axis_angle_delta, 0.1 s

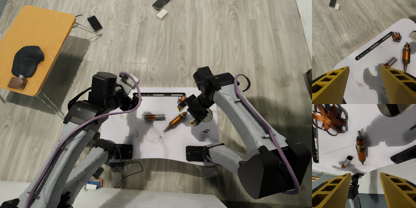R 165 -116 107, -27 34 -90, -77 -64 -1, 58. L 242 124 164, 50 -34 -80, -56 -83 0, 65. Camera 55 5 717, 26 2 -97, 3 -100 -2

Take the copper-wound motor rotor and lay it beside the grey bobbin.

right position: -0.5 -0.6 0.8; rotation: -0.54 0.61 0.58 1.8; gripper: 5.8
left position: 0.0 0.0 0.0; rotation: -0.88 -0.06 0.47 0.1; gripper: 6.6
